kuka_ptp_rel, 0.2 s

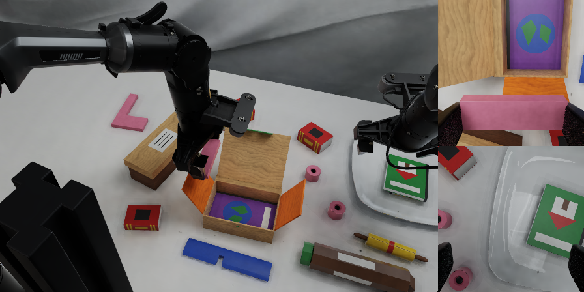R joints 8 106 -75 1 40 -6, 434 -226 140, 41 8 -91, 25 -97 2, 95. L joints -27 106 -79 -2 61 55, 315 81 138, 11 -9 -99, -99 -5 -10, 79. Camera -100 -86 616, 66 23 -72, 32 -95 0

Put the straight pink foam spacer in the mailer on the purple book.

R: PTP_REL {A1 -2.88, A2 3.45, A3 -0.67, A4 -2.85, A5 -0.95, A6 7.86}
R: GRIP(95.9)
L: PTP_REL {A1 -2.52, A2 6.69, A3 -3.10, A4 -0.08, A5 1.66, A6 -2.43}
L: GRIP(68.5)
